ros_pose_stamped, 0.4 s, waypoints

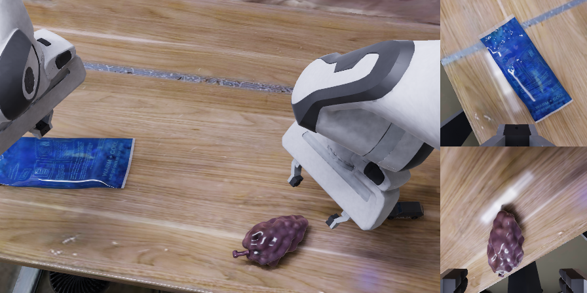R 433 -90 128, -34 35 -87, -70 -71 -1, 78. L 451 353 196, 1 0 -100, 90 -43 1, 0. Camera -14 -14 884, 57 10 -82, 17 -99 0
right_pose: {position: {x: 0.4332, y: -0.0902, z: 0.1280}, orientation: {x: -0.896, y: 0.365, z: 0.230, w: 0.101}}
right_gripper: {position: 0.0780}
left_pose: {position: {x: 0.4512, y: 0.3535, z: 0.1962}, orientation: {x: 0.846, y: 0.533, z: 0.005, w: 0.002}}
left_gripper: {position: 0.0000}

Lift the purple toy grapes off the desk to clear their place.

right_pose: {position: {x: 0.4418, y: -0.0809, z: 0.1196}, orientation: {x: -0.887, y: 0.382, z: 0.237, w: 0.103}}
left_pose: {position: {x: 0.5054, y: 0.3932, z: 0.1419}, orientation: {x: 0.717, y: 0.697, z: 0.000, w: -0.001}}
